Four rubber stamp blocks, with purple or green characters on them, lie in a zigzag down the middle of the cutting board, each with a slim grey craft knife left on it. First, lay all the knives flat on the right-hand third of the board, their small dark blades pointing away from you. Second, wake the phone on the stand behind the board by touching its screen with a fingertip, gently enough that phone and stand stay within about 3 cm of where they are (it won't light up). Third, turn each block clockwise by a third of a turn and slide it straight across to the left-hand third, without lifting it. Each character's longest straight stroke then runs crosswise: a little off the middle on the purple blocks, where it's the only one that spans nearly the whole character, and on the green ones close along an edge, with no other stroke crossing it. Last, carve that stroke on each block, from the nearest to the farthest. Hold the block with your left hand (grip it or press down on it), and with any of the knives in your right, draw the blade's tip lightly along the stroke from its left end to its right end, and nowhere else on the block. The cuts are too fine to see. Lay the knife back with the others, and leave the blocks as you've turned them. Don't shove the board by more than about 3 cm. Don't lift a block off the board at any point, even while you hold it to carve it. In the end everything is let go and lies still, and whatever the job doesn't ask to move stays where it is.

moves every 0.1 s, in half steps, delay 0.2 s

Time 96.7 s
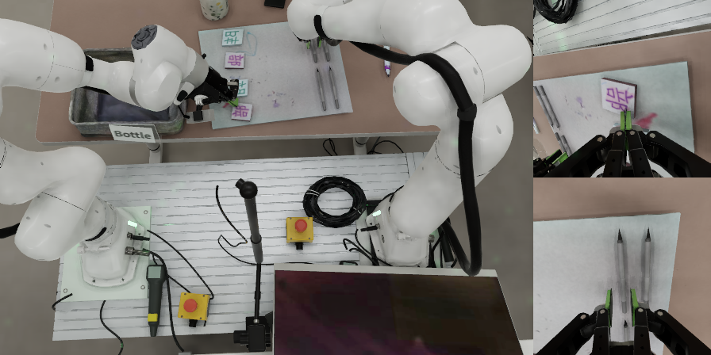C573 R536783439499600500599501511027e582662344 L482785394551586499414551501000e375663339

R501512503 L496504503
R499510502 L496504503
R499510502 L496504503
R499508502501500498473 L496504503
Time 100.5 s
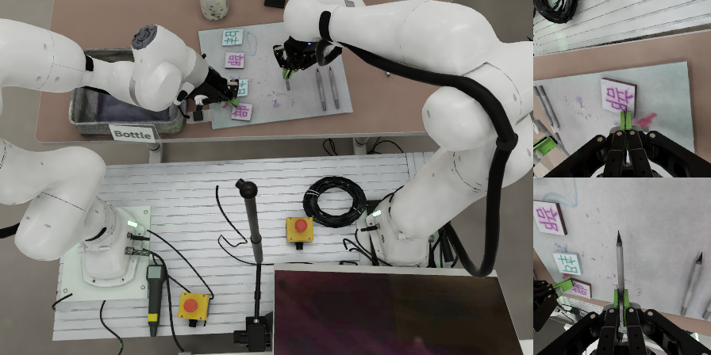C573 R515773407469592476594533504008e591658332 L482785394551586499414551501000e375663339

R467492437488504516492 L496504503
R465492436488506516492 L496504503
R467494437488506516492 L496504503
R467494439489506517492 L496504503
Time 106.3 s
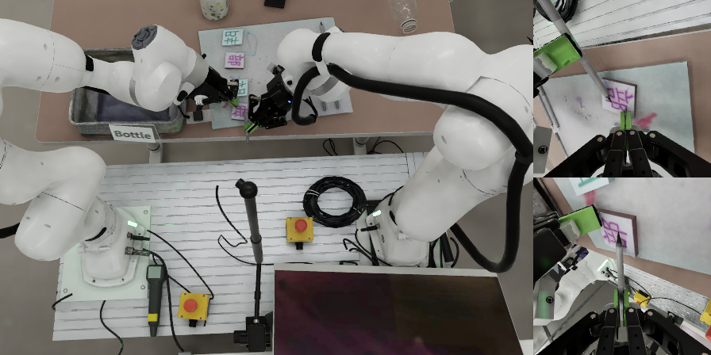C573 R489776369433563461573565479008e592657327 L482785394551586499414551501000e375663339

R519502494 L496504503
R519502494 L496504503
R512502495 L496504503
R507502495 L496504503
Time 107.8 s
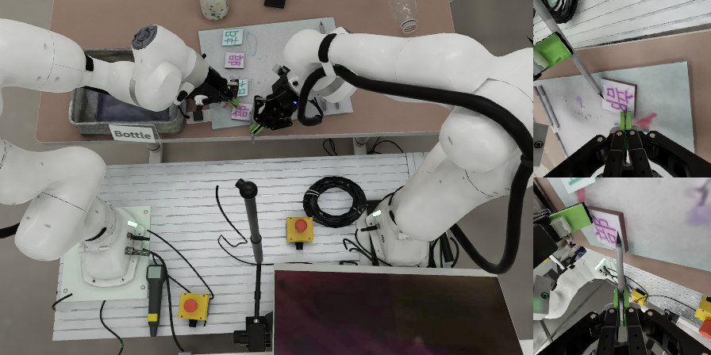C573 R493776368433563461573564478008e594657326 L482785394551586499414551501000e375663339

R488482510 L496490504e477508506
R475480528498502504493 L492484521499496502500e472510506
R464482542 L490478533500492500500
R472492535 L494484526
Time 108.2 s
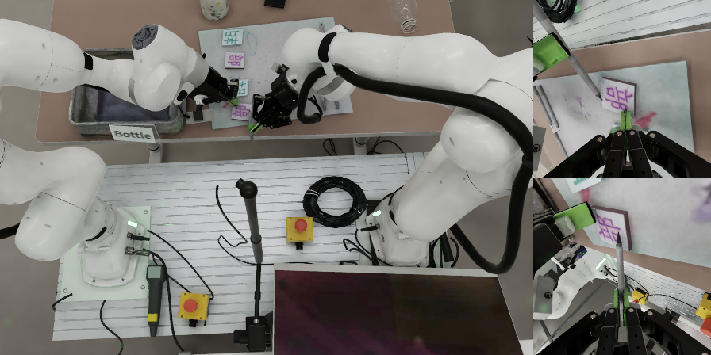C573 R492774369433563461574564478008e594657326 L482784395550587500413550501000e374663339

R475496523497498501493 L499494524502496501500
R477492520 L497500534500492500500e499506515
R472490529 L494500539500492500500e496508518
R479496521 L497498525
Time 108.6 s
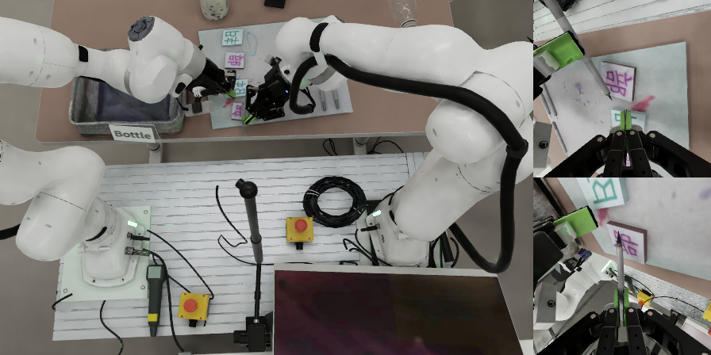C573 R486773375433562459573564477008e589658330 L480782402550587502413550496000e372664340

R481498511 L499500515500496500500
R479494510 L501504512
R477496511 L502506510
R476498508 L501504512
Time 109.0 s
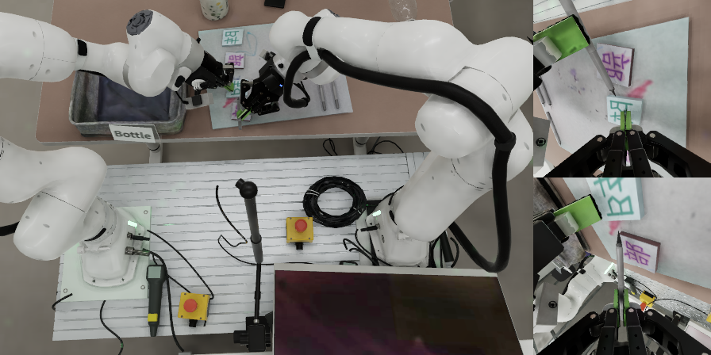C573 R484773378433562459574564477008e586658332 L479783405550587503414550493000e371665342

R483496507 L499500511
R484496505 L501504507
R482494509 L503506504
R483496507 L503504504e495506511
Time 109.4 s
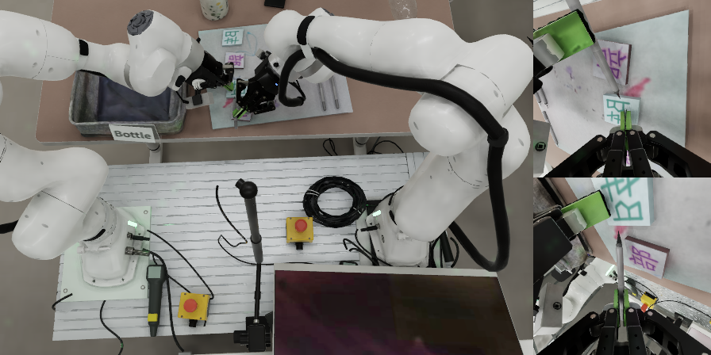C573 R481774379433562459574564477008e584659333 L479784406550587503414550493000e372665343

R487496505 L499504502e491506509
R492496503 L499504502
R492494503 L499504502
R492494503 L499502502
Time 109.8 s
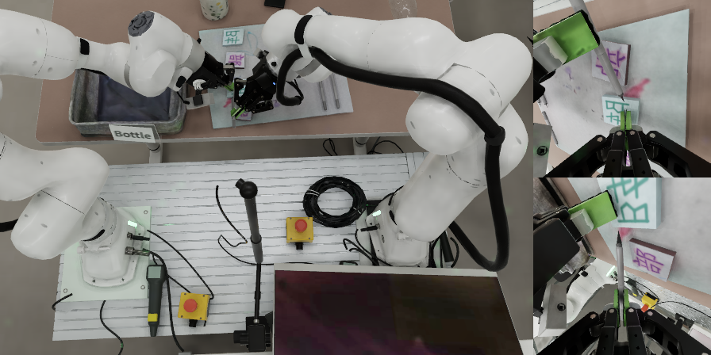C573 R480774379433562459574564477008e583659334 L479785406550586503414550493000e371666345

R495496502
hold
hold
hold
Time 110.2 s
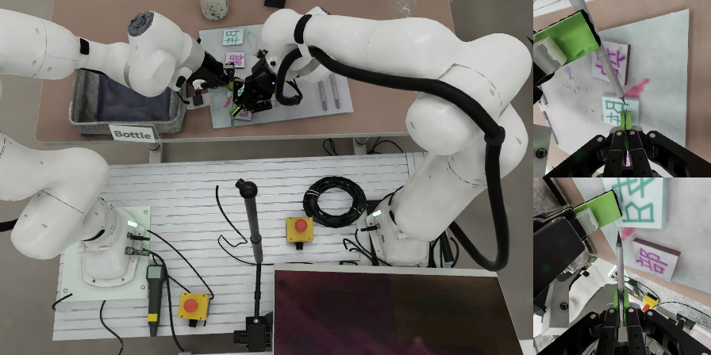C573 R479773380433562459573564477008e582659334 L479785407550586503414550493000e371667345

hold
R500504504
R502508510
R501510512
R499510506
R499508502
R501506498
R501504498
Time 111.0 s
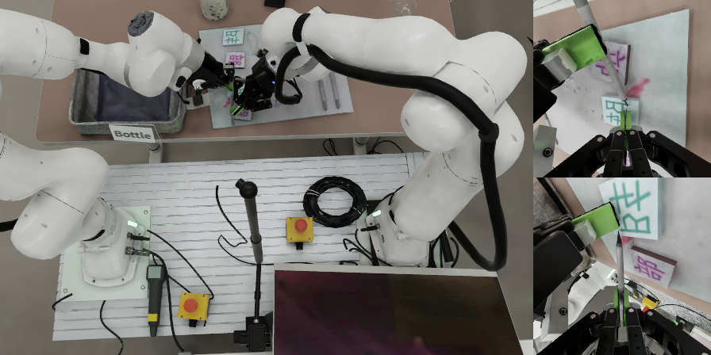C573 R479775381433562460573564477008e581660335 L479785407550586503414550493000e371667345

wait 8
R503502499
R507502499
R513502500
R517502502
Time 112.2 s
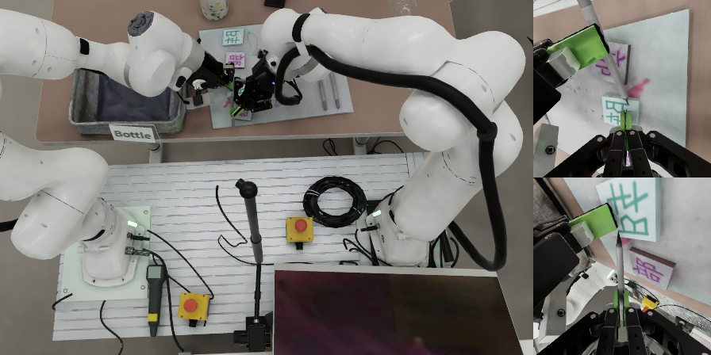C573 R480776381432562459573565477008e581660335 L479785407550586503414550493000e371667345

R523502503
R525504503
R527504504 L497502501
R524504505 L497502501
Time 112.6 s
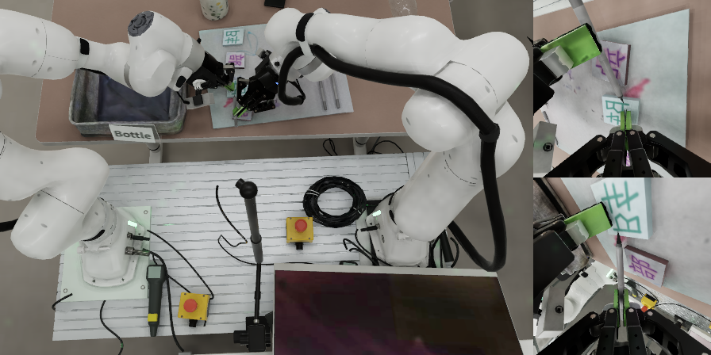C573 R482776381432561459572565477008e582660335 L479785407550586503414550493000e371667345

R524504505 L497502501
R524504505 L497502501
R520504505 L497502501
R520504505 L497502501
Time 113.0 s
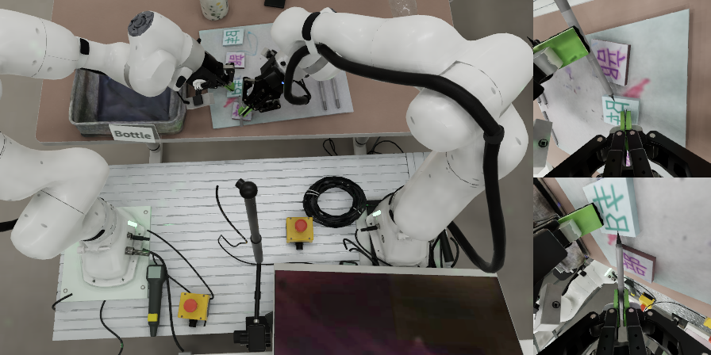C573 R485776381432561459572565477008e584659335 L479785407550586503414550493000e371667345

R520504505 L497502501
R518504504 L497502501
R516504503 L497502501
R513504504 L497502501
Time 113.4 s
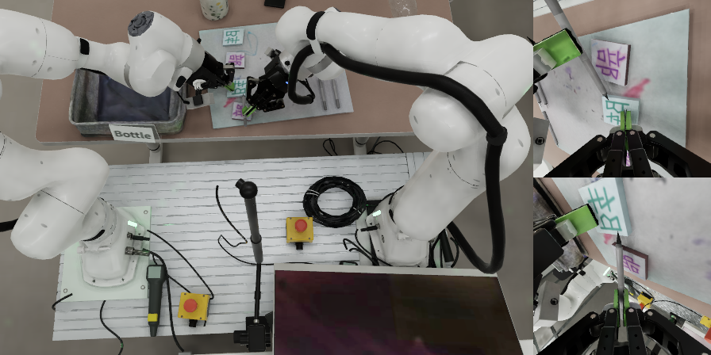C573 R488776381432561459572565477008e585659334 L479785407550586503414550493000e371667345

R513504504 L497502501
R512504504 L497502501
R507504504 L497502501
R507502504 L497502501
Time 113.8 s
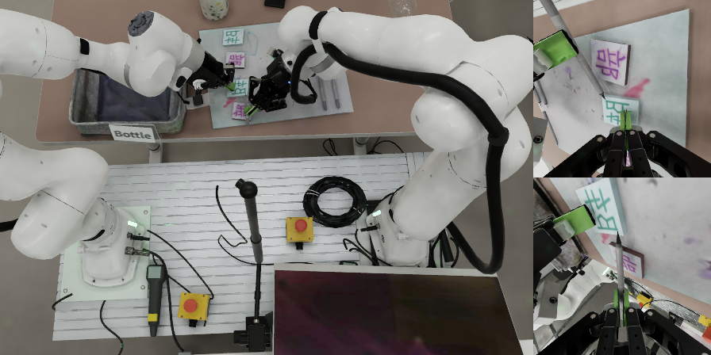C573 R489776382432561459572565477008e586659334 L479785407550586503414550493000e371667345

R507502504 L497502501
R505502503 L497502501
R505502503 L497502501
R505502503 L497502501
R498496504 L497502501
R493492505 L497502501
R491488509 L496496503
R490484511 L496490503
R487484527499502502493 L496482518
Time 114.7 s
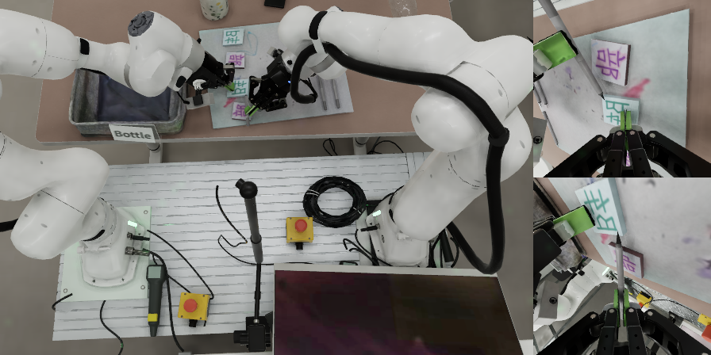C573 R489775382433562459573564477008e585659334 L479785407550586503414550493000e371666345

R483484543 L497476532
R479490561497502505493 L498482555502502501500
R478494563497502505493 L496492567500506500500
R483494539 L498498546e485522535
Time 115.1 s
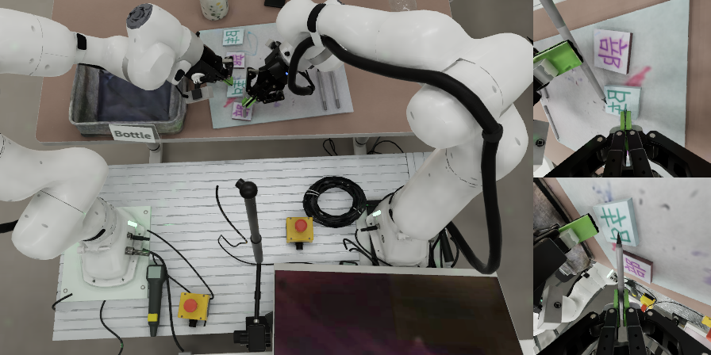C573 R487773390431561460572565475008e583660337 L478781412550587504413550493000e370667346

R482490536500500504493 L498498544e482526536
R481490542499502506493 L497498552503502499500
R482492545 L499498551
R482498531 L501498538
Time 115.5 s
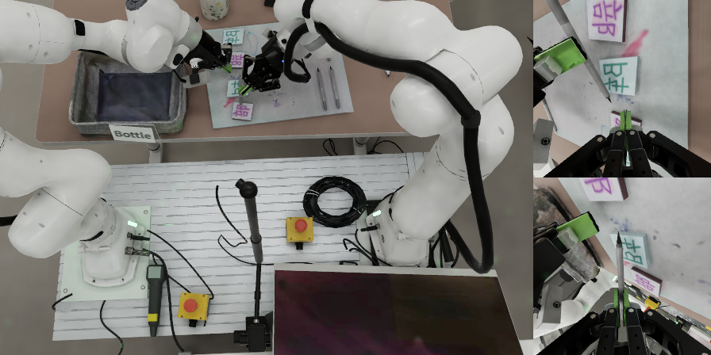C573 R484773397430559460570566473008e579662341 L477782421550586502414550495000e369670351

R479492521 L497500532500502500500
R479490521498500504493 L497500534e485526526
R486494515 L500498527500504500500e481526524
R485496513 L500502518
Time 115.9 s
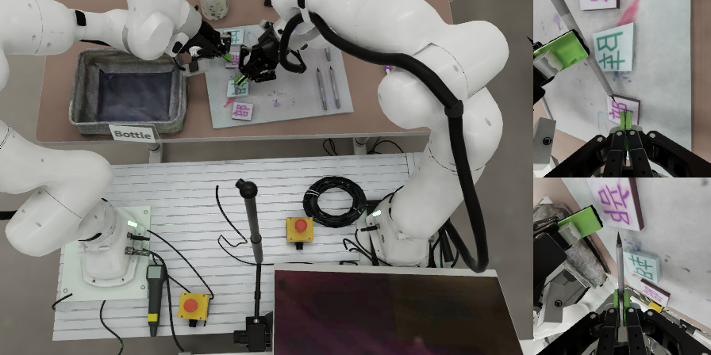C573 R481773404429558460569567472008e575664346 L477782430550586501414550497000e368674356

R482494509 L500504509
R479494507 L501506507
R481496506 L499504511
R481494506 L500506509
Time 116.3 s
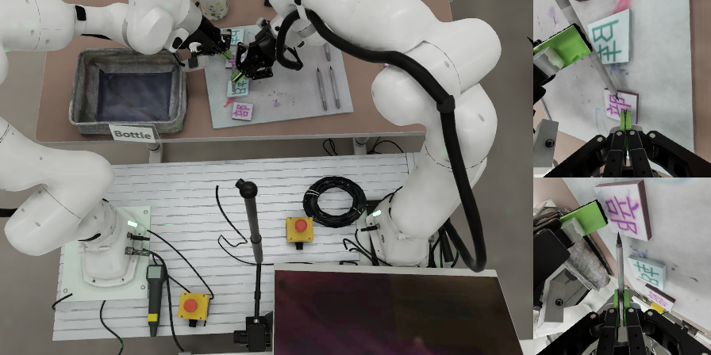C573 R479774405428557459569567472008e573666348 L477784431550586500414550498000e367677359

R481494506 L502504505e490512511
R486494506 L500506504e488514510
R491496505 L498506504
R495494502 L497506501
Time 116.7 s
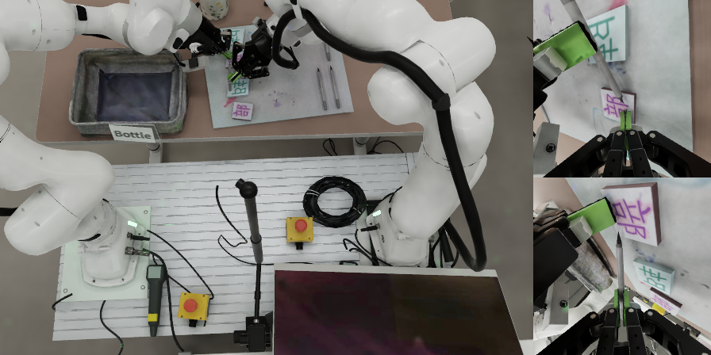C573 R477774406428557459569567472008e572666348 L477784432550586501414550498000e367678360

R495492502 L497506501
R495492502 L497506501
R495492502 L497506501
R496496500 L497506501
L497506501
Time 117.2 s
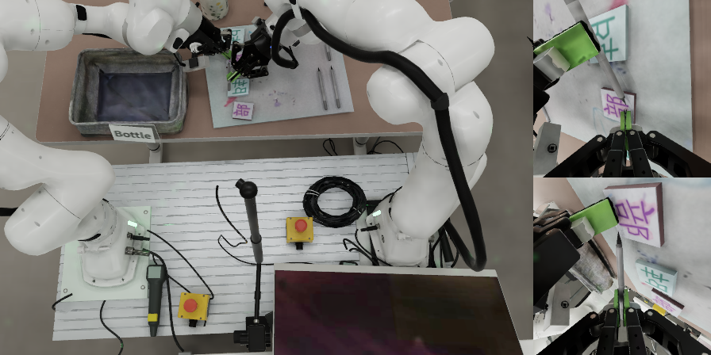C573 R476774406428557460569567472008e571667349 L477785432551586501414551498000e365679361

L497506501
L497506501
L497506501
R500504504 L497506501
R502508510 L497506501
R502508510 L497506501
R500508504 L497506501
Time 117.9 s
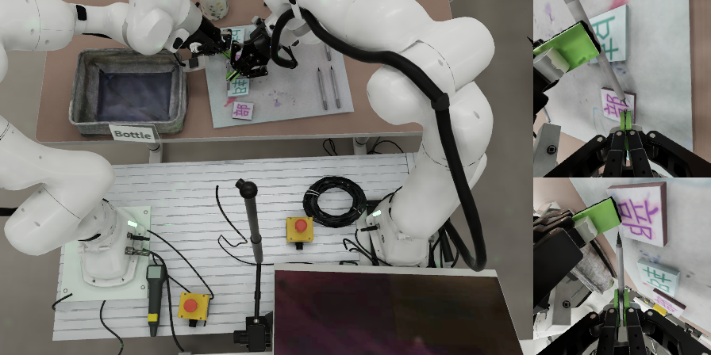C573 R476774407428557460568567472008e571667349 L477785432551586501414551498000e365679361

R498506499 L497506501
R498508499 L497506501
R500508500 L497506501
R500506500 L497506501
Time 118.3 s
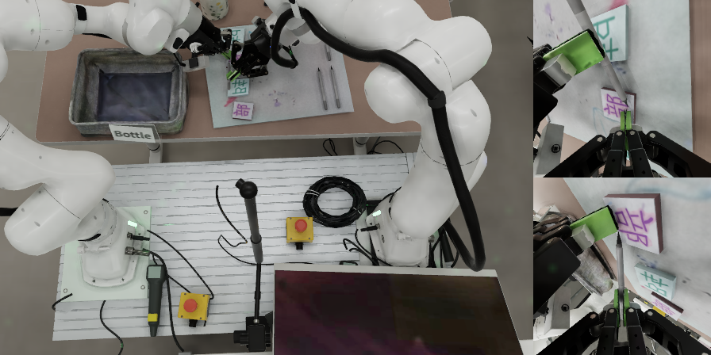C573 R476775407428557460568567472008e571667350 L477785432551586501414551498000e365679361

R500506500 L497506501
R500506500 L497506501
R500504500 L497506501
R500504500 L497506501
R500504500 L497506501
L497506501
